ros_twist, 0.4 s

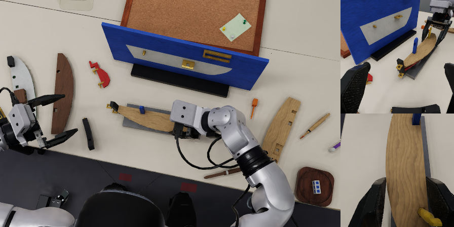R 295 -21 58, -1 72 -70, 100 0 -1, 43. L 244 216 160, 59 -78 -21, -80 -60 0, 81. Camera 82 -54 940, 26 5 -96, 20 -98 0

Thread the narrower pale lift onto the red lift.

right_twist: {linear: {x: 0.001, y: 0.001, z: -0.005}, angular: {x: 0.00, y: 0.00, z: 0.00}}
right_gripper: {position: 0.000}
left_twist: {linear: {x: 0.000, y: 0.000, z: 0.000}, angular: {x: 0.00, y: 0.00, z: 0.00}}
left_gripper: {position: 0.082}
